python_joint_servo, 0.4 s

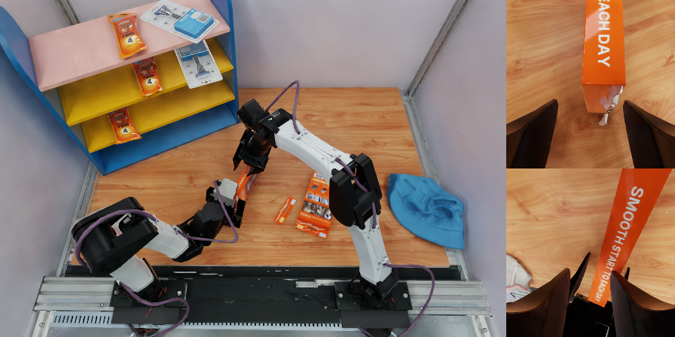R joints 40 124 112 -56 -7 61, 341 54 121, 19 34 -92, -28 -88 -38, 41. L joints -51 90 15 52 -25 -11, 264 84 43, 85 -38 -37, -41 -91 1, 65. Camera -159 0 965, 51 2 -86, 1 -100 -2
right.servo_j([0.698, 2.169, 1.959, -0.981, -0.127, 1.056])
right.gripper.move(0.041)
left.servo_j([-0.896, 1.565, 0.257, 0.910, -0.433, -0.185])
left.gripper.move(0.065)

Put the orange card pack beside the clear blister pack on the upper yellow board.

right.gripper.move(0.040)
left.servo_j([-0.875, 1.592, 0.304, 0.941, -0.379, -0.159])
left.gripper.move(0.061)
